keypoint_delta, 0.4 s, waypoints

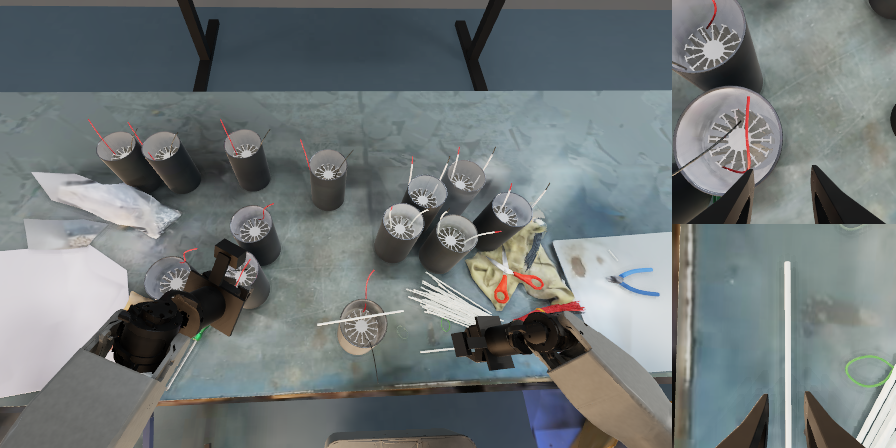R 304 772 75, -39 92 -4, -10 0 99, 22. L -161 599 161, 28 82 50, 88 -1 -48, 35. Camera 795, 2 90 44, 100 -3 0

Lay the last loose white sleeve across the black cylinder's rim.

R499511500500500496498500505 L500500500504500498496500502
